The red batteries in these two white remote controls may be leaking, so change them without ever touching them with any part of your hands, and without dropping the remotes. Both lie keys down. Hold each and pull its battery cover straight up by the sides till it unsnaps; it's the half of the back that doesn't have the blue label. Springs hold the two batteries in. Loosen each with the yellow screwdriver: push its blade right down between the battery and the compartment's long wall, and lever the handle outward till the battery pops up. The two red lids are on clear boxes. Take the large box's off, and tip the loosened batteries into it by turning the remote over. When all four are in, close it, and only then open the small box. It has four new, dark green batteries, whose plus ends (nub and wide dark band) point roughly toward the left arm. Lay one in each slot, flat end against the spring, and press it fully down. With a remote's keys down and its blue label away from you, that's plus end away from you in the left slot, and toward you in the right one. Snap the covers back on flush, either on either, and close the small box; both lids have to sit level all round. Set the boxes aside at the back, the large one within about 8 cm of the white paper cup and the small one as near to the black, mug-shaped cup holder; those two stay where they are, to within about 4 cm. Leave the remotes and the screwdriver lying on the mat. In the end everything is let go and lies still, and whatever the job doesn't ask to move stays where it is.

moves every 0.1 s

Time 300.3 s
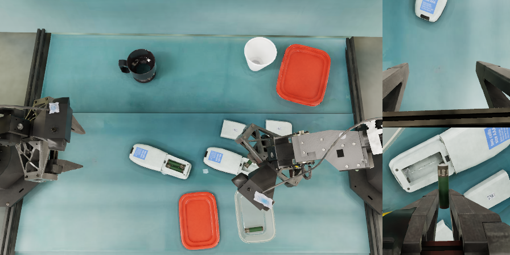C573 R537692291478597513419475552009 L444669291546589502503501400066

R491491496514441497492
R490491495514441497492
R491491495514441497492
R492492496514441497492
R492492495515441496492
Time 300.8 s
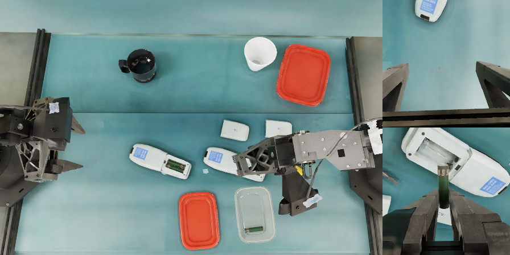C573 R536691291477597512411484458009 L444669291546589502503501400066

R493493495515441496492
R493493496515440496492
R493493496515440496492
R495494495505463491492
R496495496497487486492
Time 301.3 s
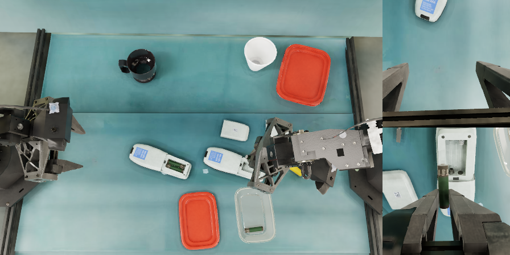C573 R536691289481598509468503405009 L444669291546589502503501400066

R495499497494500487492
R495503497494502490492
R494505496495501493492
R494505496495500494492
R494504497495500494492
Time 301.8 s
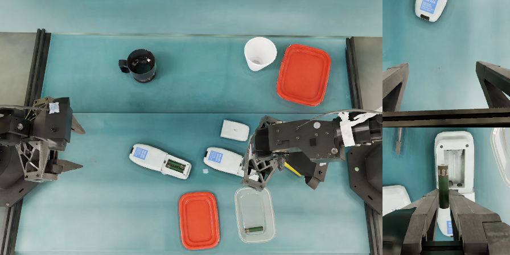C573 R536694289497600502467501406009 L444669291546589502503501400066

R494501498497500497492
R494499498
R494497497
R493497497
R493496497
R494497497
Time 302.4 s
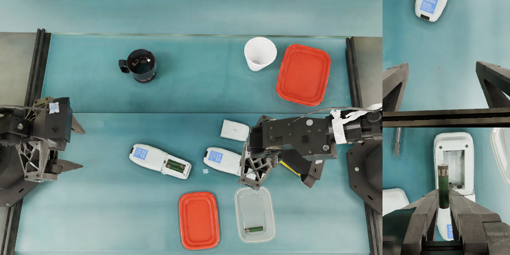C573 R535694289499600500466500406009 L444669291546589502503501400066

R495497497
R497498499
R498499499
R499500498
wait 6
R502504498501499502492
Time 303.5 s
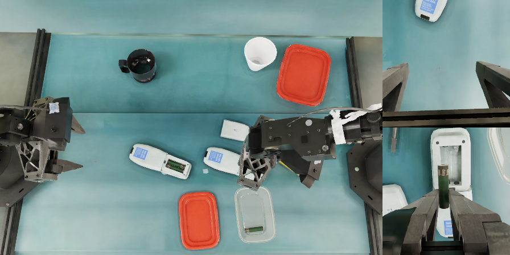C573 R534694289498600500467499406009 L444669291546589502503501400066

R503507496501498504492
R505508495501498504492
R505508497
R504507500
R504504501
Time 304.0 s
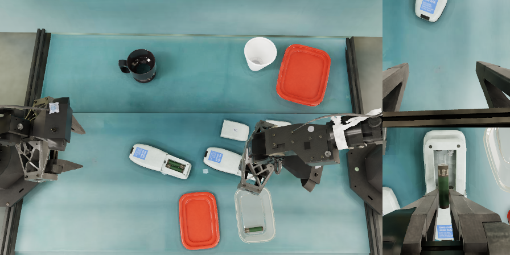C573 R534697287493600501469498405009 L444669291546589502503501400066

R505505501
R505507501
R505508501
R506509501
R505506501
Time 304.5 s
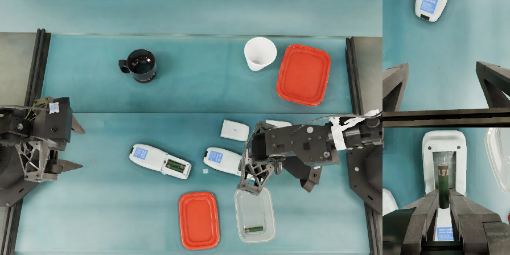C573 R534698287492600501469498405009 L444669291546589502503501400066

R506505501
R506504501
R505503501
R506503501
R505503501
R504503501
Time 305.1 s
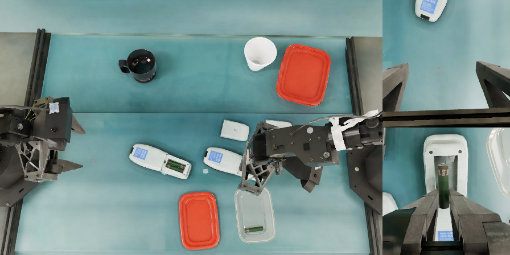C573 R535699287493600501469499405009 L444669291546589502503501400066

R503502500
hold
hold
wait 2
R501500500
hold
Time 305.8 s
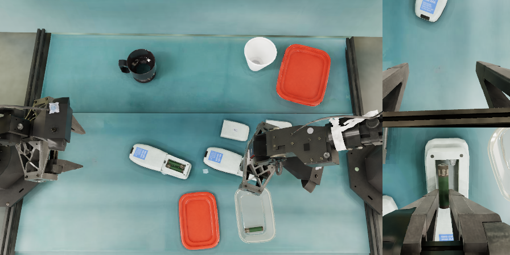C573 R535699287494600501469499405009 L444669291546589502503501400066

R502500500
R502499499
R503500499
R503499498
R502498499
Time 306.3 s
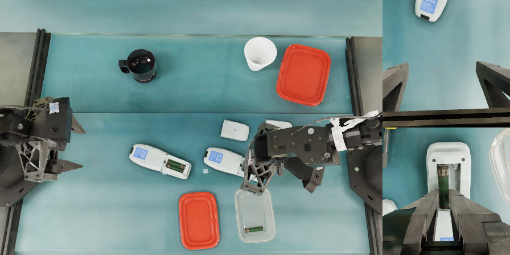C573 R536700287494600501468499405009 L444669291546589502503501400066

R501497498
R501497498
R500497498
R500497499
R500498499
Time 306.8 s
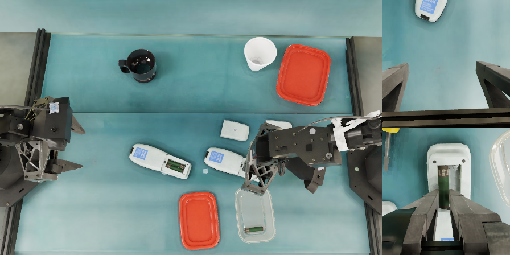C573 R537700287494600501468499405009 L444669291546589502503501400066

R499498499500500501514
R500499499500500500506
R499498500
hold
hold
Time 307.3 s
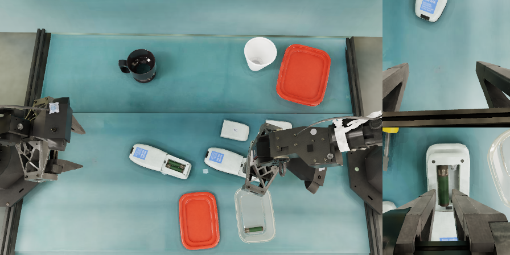C573 R537700287494600501468499405015 L444669291546589502503501400066

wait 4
R499496500
R499493500
R499491500499500498500
R498490500498500495500
R498493500498500496500
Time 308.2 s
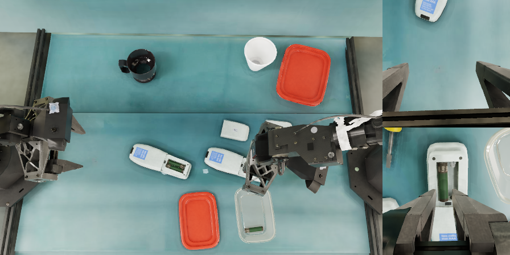C573 R537696286498600500469499405015 L444669291546589502503501400066

R498497501
R498501502
R498501502
R499502502
R499502502
R499502501
